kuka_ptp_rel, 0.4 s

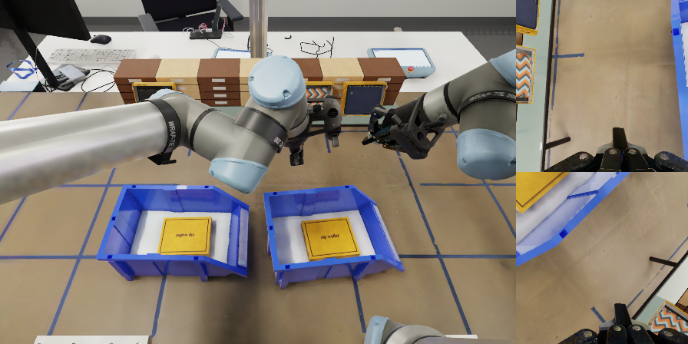R joints 69 -101 125 -128 -58 -162, 496 -264 256, 37 42 -83, 46 70 55, 0. L joints -125 -102 -104 -35 93 56, 477 -96 252, 42 -23 -88, -91 -6 -42, 0. Camera 0 0 759, 62 0 -78, 0 -100 0

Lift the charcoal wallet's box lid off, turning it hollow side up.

R: PTP_REL {A1 -1.83, A2 -1.14, A3 1.59, A4 16.56, A5 -5.14, A6 -31.88}
L: PTP_REL {A1 -2.71, A2 0.95, A3 -1.24, A4 -10.85, A5 -5.94, A6 -6.03}
